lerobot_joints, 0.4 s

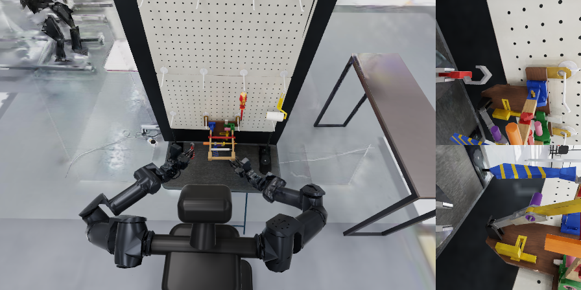R joints -49 -46 95 -83 -53 -21 -13, 540 -113 187, 77 59 -25, 63 -76 16, 20. L joints -22 48 -44 -111 54 20 15, 535 115 272, 81 -48 -34, -50 -86 1, 5. Camera -149 -43 1369, 55 1 -83, 3 -100 1
{"right_j1.pos": -48.8, "right_j2.pos": -46.1, "right_j3.pos": 94.8, "right_j4.pos": -82.9, "right_j5.pos": -52.9, "right_j6.pos": -21.2, "right_j7.pos": -13.4, "right_grip.pos": 19, "left_j1.pos": -22.5, "left_j2.pos": 48.3, "left_j3.pos": -43.9, "left_j4.pos": -111.1, "left_j5.pos": 54.3, "left_j6.pos": 20.4, "left_j7.pos": 15.1, "left_grip.pos": 4}

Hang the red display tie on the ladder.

{"right_j1.pos": -48.8, "right_j2.pos": -46.1, "right_j3.pos": 94.8, "right_j4.pos": -82.9, "right_j5.pos": -52.9, "right_j6.pos": -21.2, "right_j7.pos": -13.4, "right_grip.pos": 18, "left_j1.pos": -24.0, "left_j2.pos": 48.1, "left_j3.pos": -47.8, "left_j4.pos": -106.8, "left_j5.pos": 49.6, "left_j6.pos": 16.8, "left_j7.pos": 0.2, "left_grip.pos": 0}
